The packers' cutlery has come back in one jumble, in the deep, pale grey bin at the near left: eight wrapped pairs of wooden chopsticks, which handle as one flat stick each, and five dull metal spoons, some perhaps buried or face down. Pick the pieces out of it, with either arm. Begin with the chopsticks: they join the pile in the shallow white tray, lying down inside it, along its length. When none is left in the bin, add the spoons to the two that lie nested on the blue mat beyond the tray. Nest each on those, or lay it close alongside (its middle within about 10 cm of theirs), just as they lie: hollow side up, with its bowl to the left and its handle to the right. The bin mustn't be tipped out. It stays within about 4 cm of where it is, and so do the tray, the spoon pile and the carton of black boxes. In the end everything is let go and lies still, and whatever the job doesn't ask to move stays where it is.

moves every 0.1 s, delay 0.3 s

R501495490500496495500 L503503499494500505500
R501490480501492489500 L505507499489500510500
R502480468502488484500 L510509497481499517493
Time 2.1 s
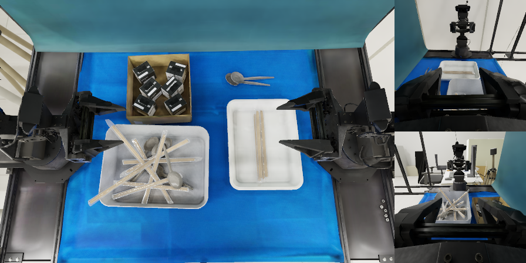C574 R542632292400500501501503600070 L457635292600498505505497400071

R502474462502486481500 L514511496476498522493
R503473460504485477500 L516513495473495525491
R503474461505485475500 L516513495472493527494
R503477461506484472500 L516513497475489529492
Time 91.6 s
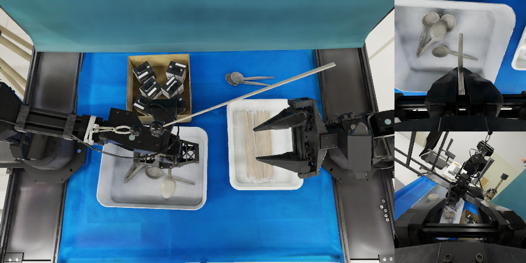C574 R526624281401505490489448585054 L478672279501600505600498506008

R474516534522514525493 L528450521501486454493
R475515533522515526495 L528452521498489456493
R479508528519513524494 L527452521494493459493
R484504523515511522500 L527452521492496462493
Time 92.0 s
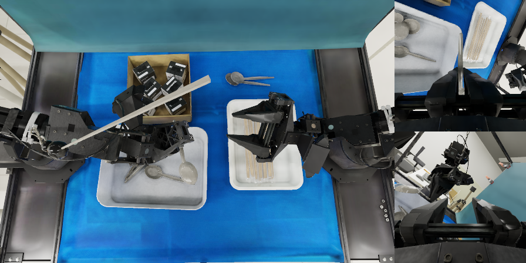C574 R515631292403476503520429568045 L487652285551583522578445530008

R492500513508506514500 L523460520493498470493
R498497507503503507500 L518469517495500478493
R501495502 L511484510498501489493
R501495501 L506494506500501496493
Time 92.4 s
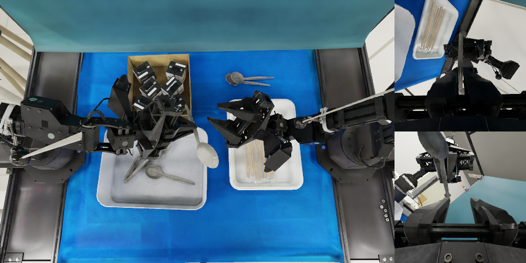C574 R507637300414450509548426547039 L497635291583551523538419544008

R501494502 L503499504
R501495501 L502500504
R501496501 L502500504
R501496502 L502500504
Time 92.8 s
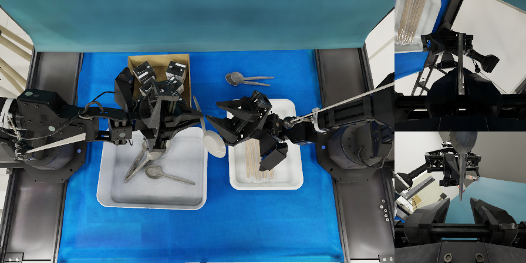C574 R507637301415447509551426545039 L500629294589540521526416548008

R501496502 L502500503
R501497501 L502500502
R501497500 L502501500
R501498500
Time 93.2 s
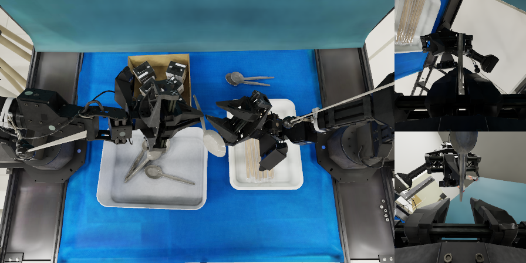C574 R507637301416447509551427545039 L500629294589539521526416548008

hold
hold
hold
hold
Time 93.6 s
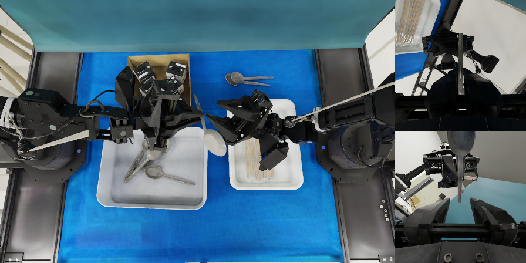C574 R507636301416446509552427545039 L500629295589540521526416547008

L500498500
hold
hold
L500498500
L500498500
hold
L500498501
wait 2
R493497501
R486493502
R480489502
R476486503
R477486503
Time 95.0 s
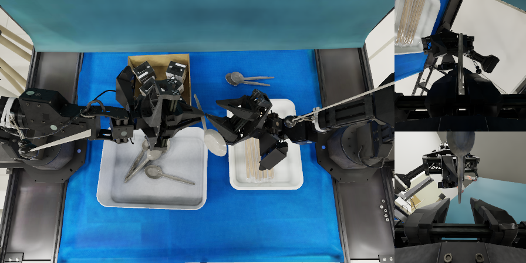C574 R506636301416446509552427545039 L500629295589540521526416547008

R478489503
R486494502
R492500500
R496502500500500499462
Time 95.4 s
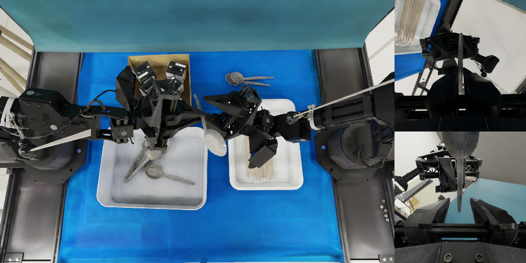C574 R499631302416446509552427545039 L500629295589540521526416547008

R496502500500500499462
R497502501500500500477
R497501500
R498502501
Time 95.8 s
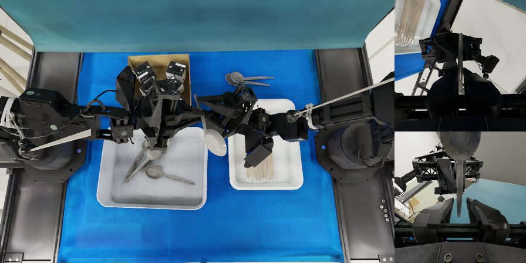C574 R497629302416446509552427545014 L500629295589540521526416547008

R498502501
R498501500
R498502500
R498503501
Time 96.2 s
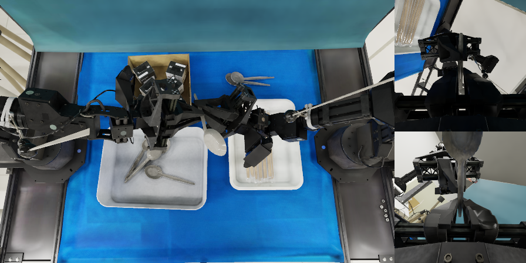C574 R497629302416446509552428545005 L500629295589540521526416547008

R498502500
hold
R499502500
R499502501
hold
R499502500
L501501499501500500521
R499502500 L501500499501500500521
L500501499500500500515
R501498500 L500502499
R501498500
L500502499
L500502500
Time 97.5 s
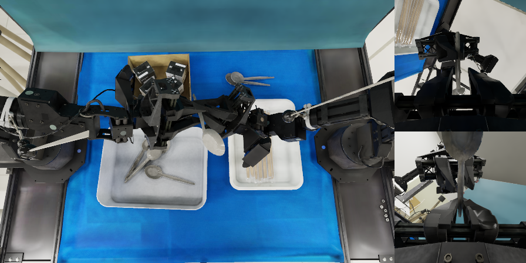C574 R496630302416447509551427545005 L500628295589539522526415546028

L489497497
L479493495
R506506506497501491497 L470501489508505505500
R512513511495501483497 L466513486515510510500
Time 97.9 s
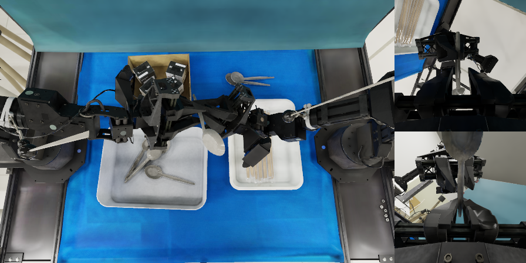C574 R496630302416447509551427545005 L500628295589539522525415547028

R524527521490504471497 L472530486523516516500
R532539529486506463497 L480539486527520519500
R537546532483508460497 L485546486529522520500
R540549533481509460497 L486548486529524520500
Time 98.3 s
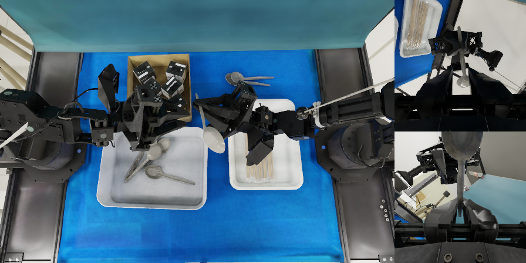C574 R498632304410458512542422547004 L491629292588542521535412533028

R540552532480511460497 L486551484528526520500
R541552531479513461497 L486552485528527520500
R541554530477515460497 L486553485526529519500
R540550531476516461497 L486552485526530519500
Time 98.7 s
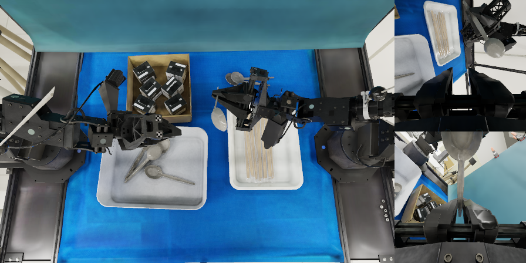C574 R508642314403500522513419557004 L486640288583554516556417492028

R539545530475518460497 L485552486524531519500
R540544532476520457497 L485550485522532518500
R540546531473521454497 L485551485520533517500
R540545530471522453497 L484550486519534517500
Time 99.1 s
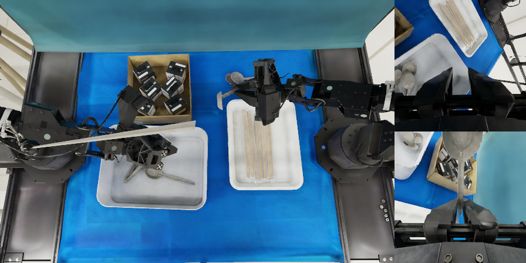C574 R523661327425558531487440579004 L482659283571570509559447439028

R536545525471522454497 L484550485517535517500
R532545520471522456497 L483550485516535516500
R523553514481514472497 L483550485514535515500
R517561510491506487497 L483549485512536515500
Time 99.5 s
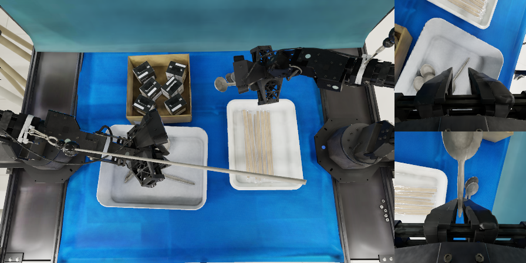C574 R535676339476595520487477596005 L478675279558582502532479408028

R508551505498502496497 L485540488508529512500
R507543499 L487531491505522509500
R506532496 L491517494502511505500
R506527496 L495508497500504503500
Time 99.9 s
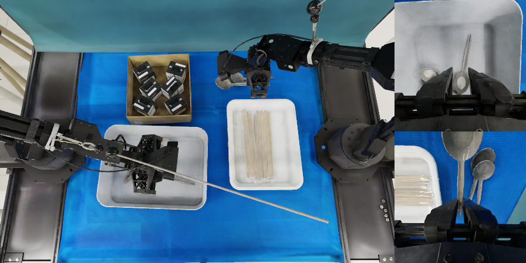C574 R541694345508600502499498600005 L473691274542591495488500401028

R507517496 L496504498
R507510495 L496502498
R506506496498500498517 L497502499
R505504496498500498517 L497502499
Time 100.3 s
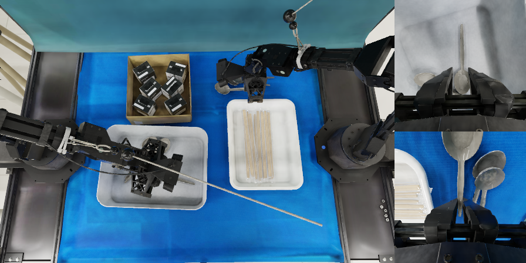C574 R541703346508600503499498600005 L472696273535593493473503404028

R506504496498500498512 L498502499
R505504496 L498501499
R505503497 L498501499
R504502498 L498501500
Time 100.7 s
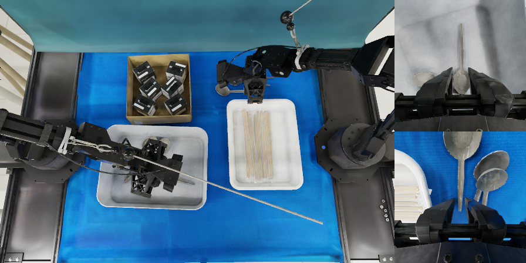C574 R542705346509600502499498600019 L471696272535593492473502404028

R501501499
R501489499
R500479499
R498459500
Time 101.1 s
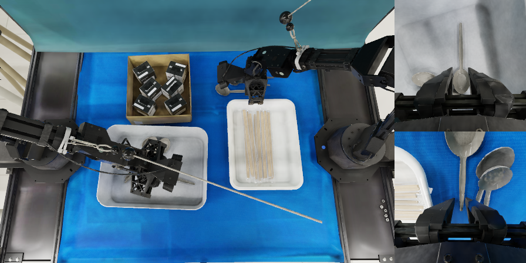C574 R543706345510599501499499600020 L471697272534594492474502404028

R493442502502499503500
R491444503502499503500
R491454503502500503500
R493472502
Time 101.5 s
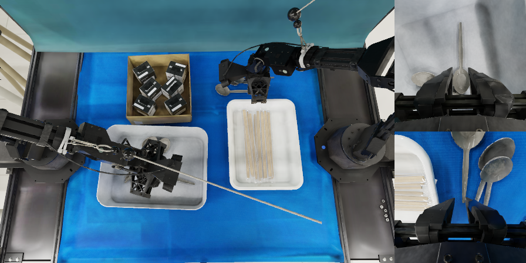C574 R544699344513599499500501600020 L471697272534594492474502404028

R493483502502499503500
R493489503502499503500
R493491503502499503500
R493491503502499503500
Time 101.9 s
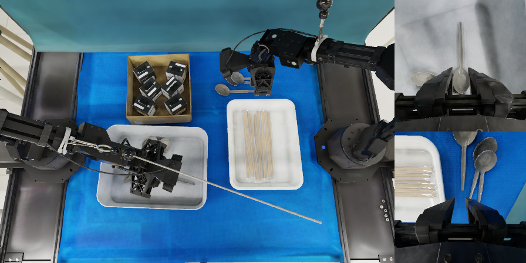C574 R544687344512599499500501600020 L471697272534594492473502404028

R493491502502499503500
R495493502
R497496501
R498498500
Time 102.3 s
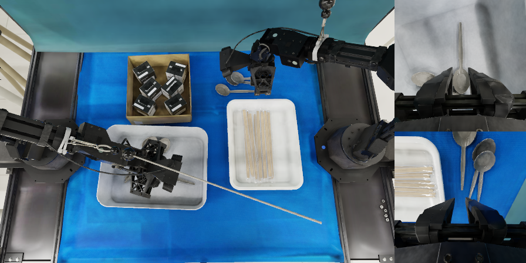C574 R543686344511599500499500600020 L471697272534594492473502404028

hold
hold
hold
hold
